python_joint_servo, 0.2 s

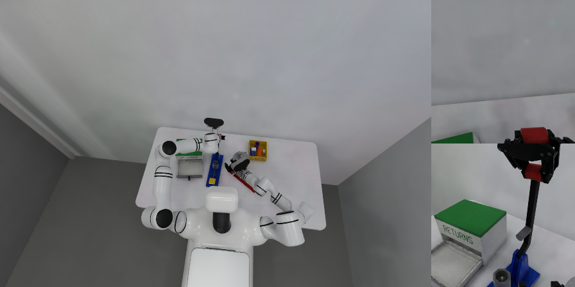R joints 19 103 -128 -106 13 44 27, 417 -32 153, 66 46 -60, 57 -82 0, 35. L joints -100 -81 -14 -70 -75 51 104, 539 41 259, 60 -8 -80, -13 -99 0, 32. Camera -170 18 1379, 51 3 -86, 6 -100 0
right.servo_j([0.330, 1.791, -2.231, -1.847, 0.226, 0.768, 0.464])
right.gripper.move(0.035)
left.servo_j([-1.745, -1.405, -0.244, -1.223, -1.317, 0.886, 1.810])
left.gripper.move(0.032)

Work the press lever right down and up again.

right.gripper.move(0.036)
left.servo_j([-1.737, -1.415, -0.241, -1.204, -1.298, 0.866, 1.804])
left.gripper.move(0.027)
